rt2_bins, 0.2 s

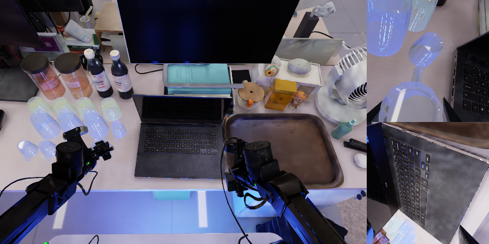R 274 -181 138, 56 32 -76, -79 -4 -61, 73. L 337 221 110, 78 -16 -61, 15 -90 42, 46. Camera -4 -29 847, 51 -3 -86, -1 -100 2

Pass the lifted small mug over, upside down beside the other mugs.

0 130 117 124 121 147 118 40 133 143 122 154 126 139 255
